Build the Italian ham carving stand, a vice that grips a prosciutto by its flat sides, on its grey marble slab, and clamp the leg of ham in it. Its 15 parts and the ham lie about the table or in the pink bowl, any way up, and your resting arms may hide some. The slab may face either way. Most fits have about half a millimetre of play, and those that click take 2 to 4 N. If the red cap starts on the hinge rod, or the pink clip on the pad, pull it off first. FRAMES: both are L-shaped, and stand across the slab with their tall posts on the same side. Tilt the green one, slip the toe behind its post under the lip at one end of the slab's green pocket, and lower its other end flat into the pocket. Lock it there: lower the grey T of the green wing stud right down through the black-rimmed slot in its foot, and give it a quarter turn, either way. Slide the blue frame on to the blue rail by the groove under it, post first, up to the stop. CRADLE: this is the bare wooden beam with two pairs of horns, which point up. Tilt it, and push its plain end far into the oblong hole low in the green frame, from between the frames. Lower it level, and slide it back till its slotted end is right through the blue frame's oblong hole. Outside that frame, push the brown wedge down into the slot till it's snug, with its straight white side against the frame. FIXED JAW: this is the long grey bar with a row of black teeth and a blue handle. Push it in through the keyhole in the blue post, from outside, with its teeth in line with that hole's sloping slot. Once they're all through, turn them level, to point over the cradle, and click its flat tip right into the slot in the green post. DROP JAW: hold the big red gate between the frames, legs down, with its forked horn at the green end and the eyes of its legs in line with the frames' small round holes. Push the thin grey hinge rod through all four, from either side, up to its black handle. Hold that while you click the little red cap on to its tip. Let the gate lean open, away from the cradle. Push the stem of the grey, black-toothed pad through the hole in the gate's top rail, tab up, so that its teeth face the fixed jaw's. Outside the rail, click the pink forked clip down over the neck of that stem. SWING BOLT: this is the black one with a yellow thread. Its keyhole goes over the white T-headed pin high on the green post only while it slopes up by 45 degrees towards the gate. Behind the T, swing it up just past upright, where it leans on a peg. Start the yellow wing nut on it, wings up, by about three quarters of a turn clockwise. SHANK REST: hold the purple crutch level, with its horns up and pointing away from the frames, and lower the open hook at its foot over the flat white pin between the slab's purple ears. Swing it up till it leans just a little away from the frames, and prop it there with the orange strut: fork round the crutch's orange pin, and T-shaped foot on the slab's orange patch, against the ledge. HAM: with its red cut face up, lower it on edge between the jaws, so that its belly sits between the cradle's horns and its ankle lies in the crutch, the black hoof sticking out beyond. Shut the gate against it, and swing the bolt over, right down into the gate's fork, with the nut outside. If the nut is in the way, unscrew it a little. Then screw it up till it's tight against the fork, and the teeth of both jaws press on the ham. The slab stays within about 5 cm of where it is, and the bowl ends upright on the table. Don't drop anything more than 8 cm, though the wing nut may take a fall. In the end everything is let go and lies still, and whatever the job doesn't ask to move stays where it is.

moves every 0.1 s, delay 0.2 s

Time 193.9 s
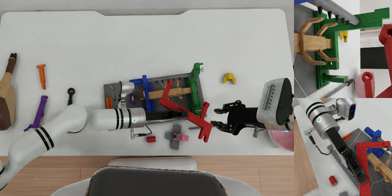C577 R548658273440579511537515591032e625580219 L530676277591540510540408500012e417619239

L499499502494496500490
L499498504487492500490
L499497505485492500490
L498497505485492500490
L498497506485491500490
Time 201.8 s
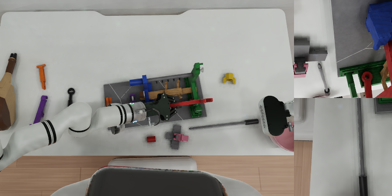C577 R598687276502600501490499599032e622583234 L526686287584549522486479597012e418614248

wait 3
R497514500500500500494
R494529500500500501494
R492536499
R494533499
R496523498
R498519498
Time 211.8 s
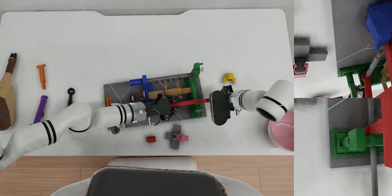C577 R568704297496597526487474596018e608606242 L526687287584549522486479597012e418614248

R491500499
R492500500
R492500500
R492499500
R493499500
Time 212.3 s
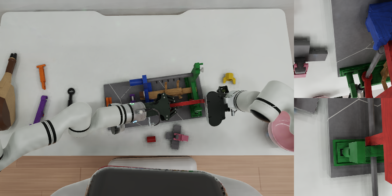C577 R564704297496596526487474596018e606607243 L526686287584549522486479597012e418614248

R496500500
hold
hold
hold
R497499500
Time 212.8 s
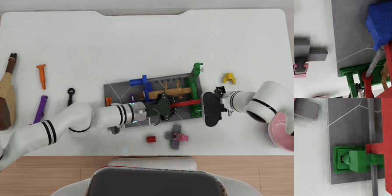C577 R562704296496596526487474596018e605608243 L526686287584549522486479597012e418614248

R494499500
R492500500
R492500499
R493500499
R492500500
R494500500
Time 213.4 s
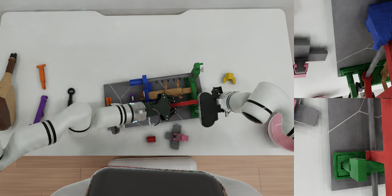C577 R560704296497596526487474596018e603609244 L526686287584549522486479597012e418614248

R497499500
hold
hold
R500500500500500500514
R500500500500500500509
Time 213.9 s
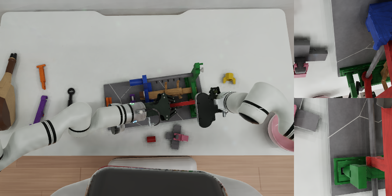C577 R558704296496596526487474596018e602610245 L526686287584549522486479597012e418614248

R500500500500500500506
hold
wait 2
R510500502
R517500503
R522500502
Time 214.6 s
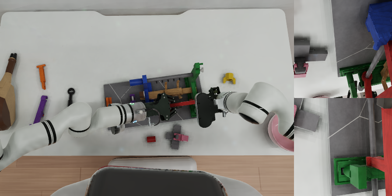C577 R558704296496596526486474595027e603610244 L526686287584549522486479597012e418614248

R514501500
R511501501
R510501501
R513501501
R511501500
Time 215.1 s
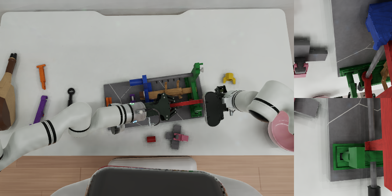C577 R563704297496596526486473595027e606607243 L526686287584549522486479597012e418614248

R510500501
R510500501
R510501501
R508501500
R504501500
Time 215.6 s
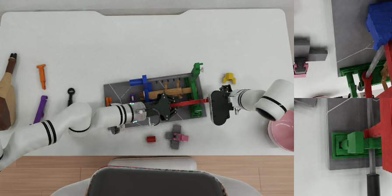C577 R568704298496596526486473595027e608605242 L526686287584549522486479597012e418614248

R502500500
R502500499
R502500499
R502501499
hold
hold
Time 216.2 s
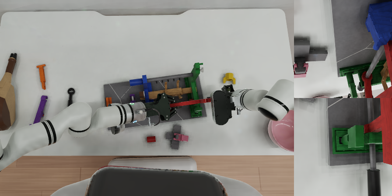C577 R569704298496596526486474595027e608605242 L526686287584549522486479597012e418614248

hold
R500500500500500500472
R500500500500500500472
R500500500500500500484
hold
hold
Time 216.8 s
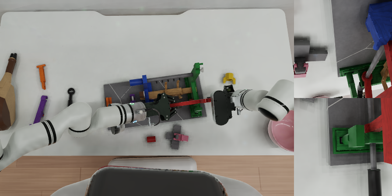C577 R569704298496596526486474595000e608605242 L526686287584549522486479597012e418614248

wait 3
R498500500
R495500500
R493500500
R492499500
R491499499
R492500499
R491500499
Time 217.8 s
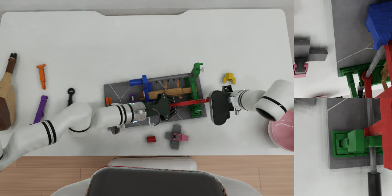C577 R568704297497596526487474596000e608606242 L526686287584549522486479597012e418614248

R490499499
R490499500
R491500500
R492500500
R492500500
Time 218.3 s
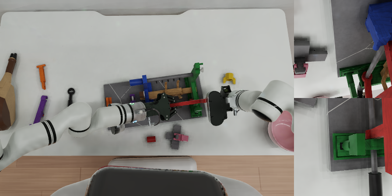C577 R567704297498597526487474596000e607607243 L526687287584549522486479597012e418614248

R492500500
R492500500
R492499500
R493499500
R494499500
R494499500
R494499500
R495500500
R495500500
R504500500
R506500500
R505500500
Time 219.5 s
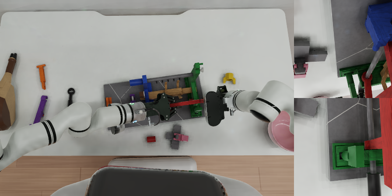C577 R563704297495596526487473595000e606607243 L526687287584549522486479597012e418614248

R504500500
R503500500
R502500500
hold
hold
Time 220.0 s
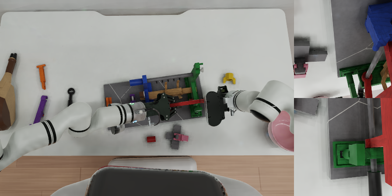C577 R564704297496596526487474596000e606607243 L526687287584549522486479597012e418614248

hold
R497500500
R493500499
R489500499
R487500499
R490500499
R490500499
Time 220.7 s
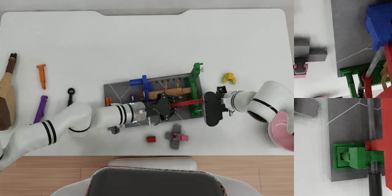C577 R563704297497597526487474596000e605608244 L526687287584549522486479597012e418614248

R490500499
R489500499
R489500499
R491500499
R494500500
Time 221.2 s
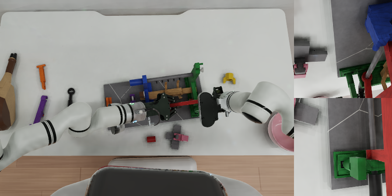C577 R560704296497597526487474596000e604609245 L526687287584549522486479597012e418614248

R496500500
R496500500
R497500500
R497500500
R497500500
R498500500
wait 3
L500502496506500501500
L501503493513500502500
L501503495509499501500
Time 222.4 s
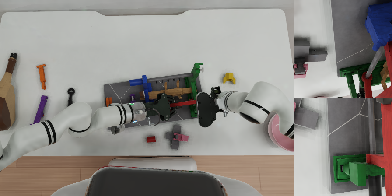C577 R558704296497596526487474596000e603609245 L526687287584549523487477597012e418615247

L500503496507499500500
L500503495510500501500
L501503494509499501500
L501503494509499501500
L501503494510499501500
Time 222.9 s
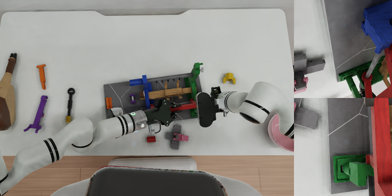C577 R558704296497596526487474596000e603609245 L527688284583546531488459591012e418621235

L501503494510499501500
L501502496505499500500
hold
hold
hold
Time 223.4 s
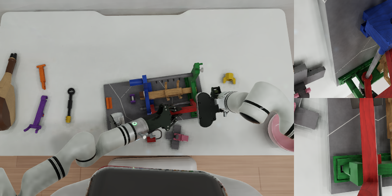C577 R558704296497596526487474596000e603609245 L527689282582542538488447584012e421626224

hold
L500500500500500500515
L500500500500500500515
L499501500500500500511
hold
hold
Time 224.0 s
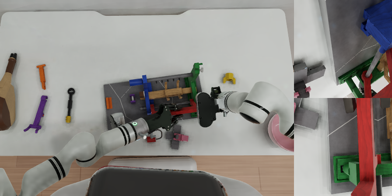C577 R558704296497596526487474596000e603609245 L527689282582542538488447584025e421626223

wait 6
L486497496502502501500
L472495492504503502500
L467496492504504503500
L478497493508507504500
L489496494512511505500
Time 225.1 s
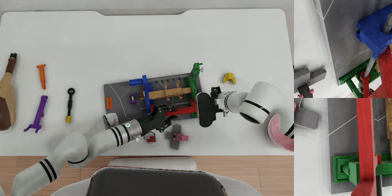C577 R558704296497596526487474596000e603609245 L521688280583542537491444582026e417624222

L497496494513512506500
L499496495514513506500
L501495495514513505500
L500495495514513505500
L499496496514512506500
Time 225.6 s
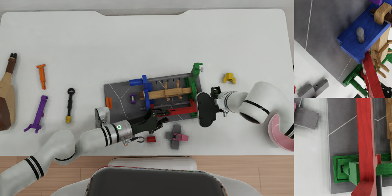C577 R558704296497596526487474596000e603609245 L516686277585543530512428568026e411621223

L499496495515513505500
L501495494515513504500
L499496495514513504500
L499496495514513504500
L499496496514513504500
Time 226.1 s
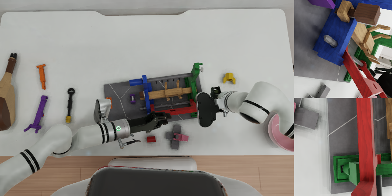C577 R558704296497596526487474596000e603609245 L516684274587544522532415542026e409619226

L499496495514513503500
L498495496514513503500
L498496495514512503500
L498495495515513502500
L499494494514513501500
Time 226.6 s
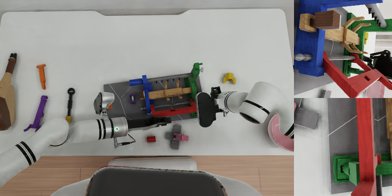C577 R558704296497596526487474596000e603609245 L515682272588545514544411510026e408617230

L498495495514513502500
L498496494514513502500
L498495495515513501500
L498494494514513500500
L498495495514513500500
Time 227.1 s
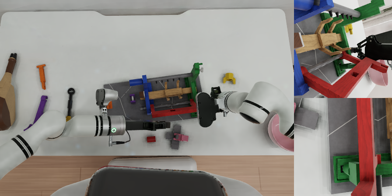C577 R558704296497596526487474596000e603609245 L515680269589545505545414476026e408616232

L498495494514513500500
L498495494514513500500
L497495494514513499500
L497494495514513499500
L497494494514512499500
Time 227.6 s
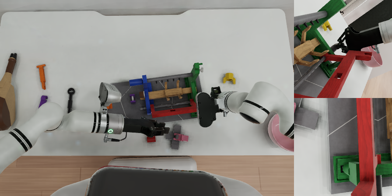C577 R558704296497596526487474596000e603609245 L514677266589545496535425444026e408615234

L497494494515513498500
L495498494515512498500
L492502495515511498500
L486514494515508499500
L480524494515504500500
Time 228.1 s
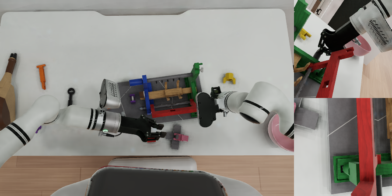C577 R558704296497596526487474596000e603609245 L511675264589545489518443420026e408615235

L484521494509501500500
L484520495508500500500
L482523496512500500500
L479527494511500501500
L479526494511500501500
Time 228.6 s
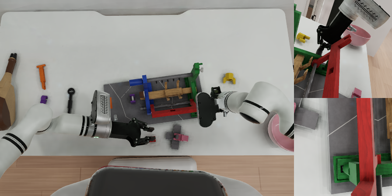C577 R558704296497596526487474596000e603609245 L503685262588547494512465407026e408618229

L480524494511500501500
L481522493509499501500
L489514496505499500500
L492511497504499500500
L493509498506500500500
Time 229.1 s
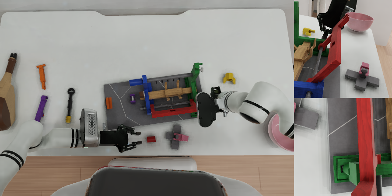C577 R558704296497596526487474596000e603609245 L492698259587549503512485402026e410621220

L491510496505500500500
L493508497504500500500
L495506498503500500500
L497504499502500500500
L497504499502500500500
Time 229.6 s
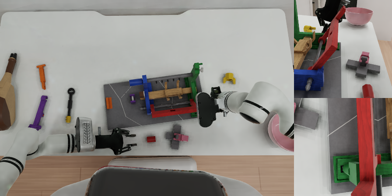C577 R558704296497596526487474596000e603609245 L488703258586550507511495401026e412622218

L497504499503500500500
L496505499503499500500
L498503500
hold
hold
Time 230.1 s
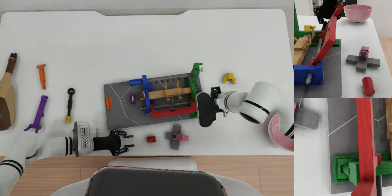C577 R558704296497596526487474596000e603609245 L485705257586550510511500401026e413623217

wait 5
L510501501500501500510
L521503502500501500510
L527504502500501500506
L526504502
L517503501
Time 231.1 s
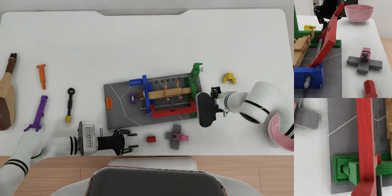C577 R558704296497596526487474596000e603609245 L490706258586550510512499401035e415624217

L514504500501501499500
L513506500
L514505501
L511503502
L506502501
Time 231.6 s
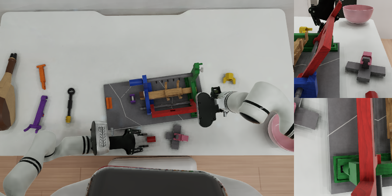C577 R558704296497596526487474596000e603609245 L498708258587549509511500401035e420626219

L504503501
L505504500
L505503501
L505503501
L505504501e502500507
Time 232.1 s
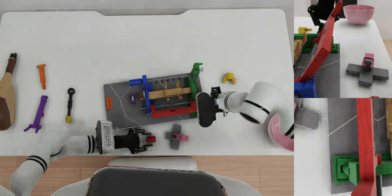C577 R558704296497596526487474596000e603609245 L502709259587549509511500401035e422627220

L505503501e500499507
L502502501
L498502501
L498502499
L499501499
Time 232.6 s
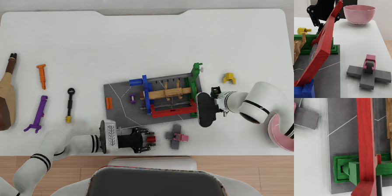C577 R558704296497596526487474596000e603609245 L504710259587548509511500401035e423627222

hold
hold
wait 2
L500500500500501500465
L500500500500501500465
L500500500500500500478
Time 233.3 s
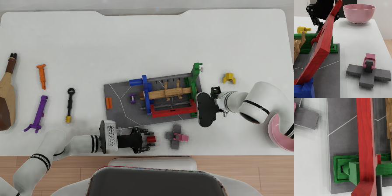C577 R558704296497596526487474596000e603609245 L504711259587549509510500401029e423627222

L500500500500500500481
L500500500500500500481
L500500500500500500481
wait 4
L494483507503500501490
L489466514507500501490
L481475524512499501490
L476494527514499501490
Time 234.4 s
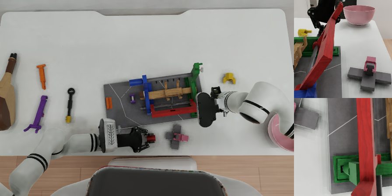C577 R558704296497596526487474596000e603609245 L503706261587549510510502401021e420626221

L481501524511498501490
L484500522509498501490
L486498522510499500490
L486500521509499500490
L491500515506499500490
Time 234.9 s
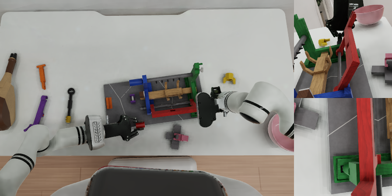C577 R558704296497596526487474596000e603609245 L493702273585548522511524404021e416624220

L497499514506499500490
L499498513506499500490
L501499511504499500490
L501499509503500500490
L501499509503500500490
